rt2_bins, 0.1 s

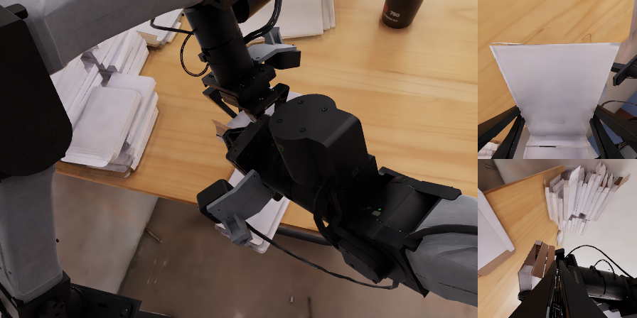R 261 90 164, 49 75 -44, 5 47 88, 6. L 326 75 115, -26 -34 -90, -50 -75 43, 86. Camera 40 -10 558, 43 19 -88, 23 -97 -10

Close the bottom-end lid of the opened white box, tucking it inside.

0 125 124 129 129 132 126 238 128 128 128 128 128 128 38
